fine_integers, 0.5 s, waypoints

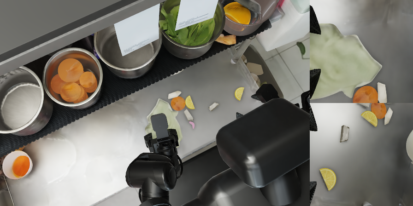R 214 -216 75, 52 19 -83, 35 -94 0, 79. L 267 93 19, 46 -12 -88, -24 -97 1, 55. Camera 105 194 1273, 21 -11 -97, -45 -89 0
21402,-21585,7455,-28653,-5116,-8666,7895,26734,9346,1932,29647,-3505,7393,5457

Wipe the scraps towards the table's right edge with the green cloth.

21402,-21585,7455,-28649,-5110,-8667,7980,21945,11553,1404,29942,-3284,6959,7017
